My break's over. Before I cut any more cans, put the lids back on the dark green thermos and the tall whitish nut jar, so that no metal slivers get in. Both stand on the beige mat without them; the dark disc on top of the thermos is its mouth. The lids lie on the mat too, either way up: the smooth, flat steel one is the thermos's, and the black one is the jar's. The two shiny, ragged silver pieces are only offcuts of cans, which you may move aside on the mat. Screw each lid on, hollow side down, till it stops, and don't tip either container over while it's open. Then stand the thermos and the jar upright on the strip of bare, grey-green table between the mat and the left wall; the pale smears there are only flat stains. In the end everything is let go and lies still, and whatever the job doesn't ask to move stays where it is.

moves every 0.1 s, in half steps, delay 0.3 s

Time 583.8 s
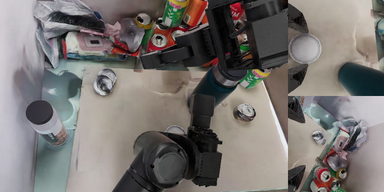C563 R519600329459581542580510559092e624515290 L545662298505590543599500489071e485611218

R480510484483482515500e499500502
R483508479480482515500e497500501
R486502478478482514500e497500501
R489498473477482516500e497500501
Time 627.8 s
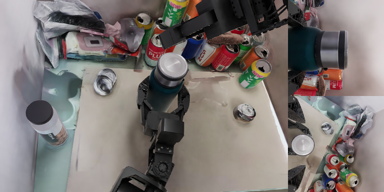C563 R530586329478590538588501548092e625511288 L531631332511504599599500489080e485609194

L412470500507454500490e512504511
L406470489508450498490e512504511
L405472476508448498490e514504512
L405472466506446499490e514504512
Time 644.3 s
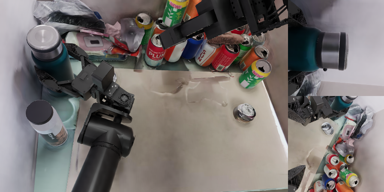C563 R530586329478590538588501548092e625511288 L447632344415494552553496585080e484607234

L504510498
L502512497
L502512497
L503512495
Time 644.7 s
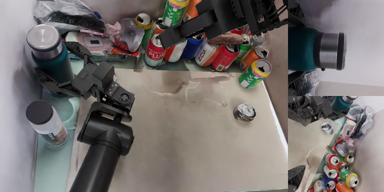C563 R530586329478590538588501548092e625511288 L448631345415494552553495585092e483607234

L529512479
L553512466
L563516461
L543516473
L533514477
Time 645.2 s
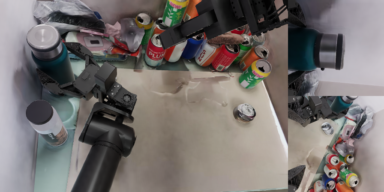C563 R530586329478590538588501548092e625511288 L450630343415493552552495585092e484607234

L530512477
L534514479
L528514480
L523514484
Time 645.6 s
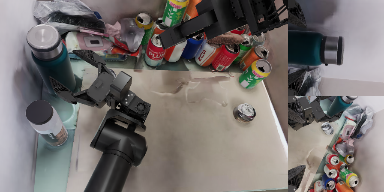C563 R530586329478590538588501548092e625511288 L458630338415493552552494585092e486609230

L520514485
L517512485
L516512487
L516512487
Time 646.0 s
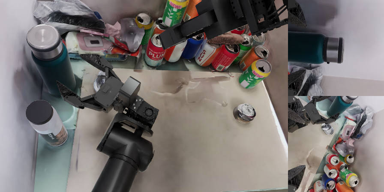C563 R530586329478590538588501548092e625511288 L463631335415493552552494585092e488609228

L516512487
L511512491
L506512495
L503512495
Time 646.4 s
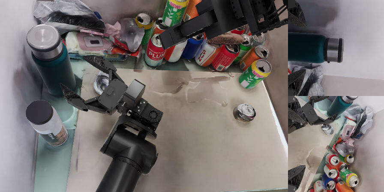C563 R530586329478590538588501548092e625511288 L465631334415493552552494585092e489610227

L503512495
L503512495
L503512495
L503510495
L502506497
hold
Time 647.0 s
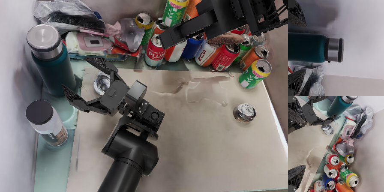C563 R530586329478590538588501548092e625511288 L466631333415494552552495585092e489610226

hold
hold
hold
hold
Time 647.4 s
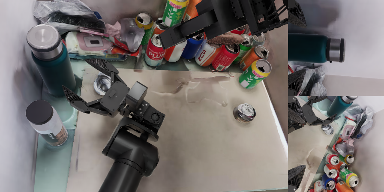C563 R530586329478590538588501548092e625511288 L466632333415494552552495585092e489610226

hold
hold
hold
hold
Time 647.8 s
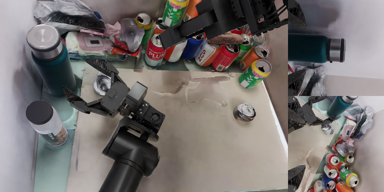C563 R530586329478590538588501548092e625511288 L466632333415494552552496585092e489610226

hold
hold
hold
hold
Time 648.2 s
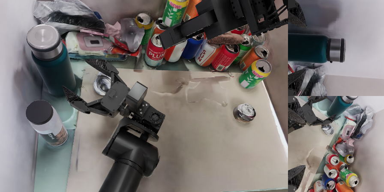C563 R530586329478590538588501548092e625511288 L466632333415494552552496585092e489610226

done
